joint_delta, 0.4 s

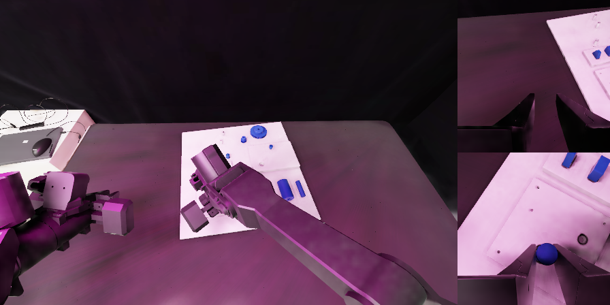R joints 37 120 91 -33 0 0, 405 56 52, 37 29 -88, 61 -79 0, 13. L joints 10 73 51 -19 14 12, 369 273 161, 76 -11 -64, -15 -99 0, 20. Camera 185 7 548, 60 1 -80, -1 -100 -3

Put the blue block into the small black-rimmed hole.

R499508508501498500487 L500500500500500500501
